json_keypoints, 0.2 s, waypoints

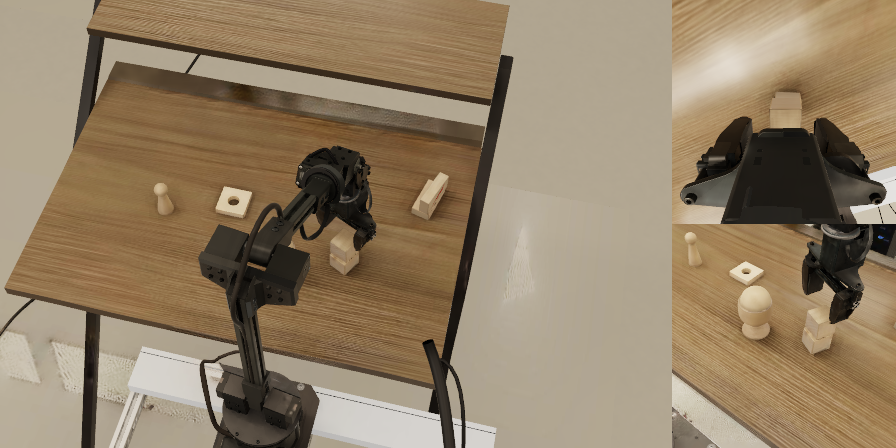R 277 -49 84, 2 -1 -100, -45 -89 0, 50. Camera -420 -183 1182, 54 11 -84, 21 -98 0
{"arm": {"points": [274.0, -48.5, 203.7, 292.6, -17.9, 83.9, 260.6, -80.6, 83.6]}}

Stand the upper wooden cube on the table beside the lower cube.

{"arm": {"points": [274.3, -50.4, 201.8, 291.4, -19.6, 81.8, 258.6, -81.9, 81.8]}}
